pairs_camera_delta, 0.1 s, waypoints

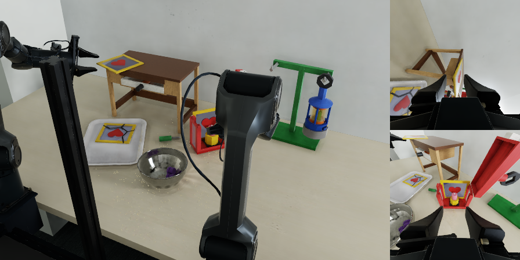R 90 -13 1067, -30 1 95, 94 -18 30, 49. L -338 -224 1256, 79 -4 61, 25 -89 -39, 39. Camera 706, 0 -84 -54

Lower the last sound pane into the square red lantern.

R: position x=+0 y=+1 z=+1 rotation rx=+0.2 ry=+0.1 rz=-0.3 grip=+1 | L: position x=+15 y=-5 z=+12 rotation rx=-0.7 ry=-0.9 rz=+0.4 grip=+2
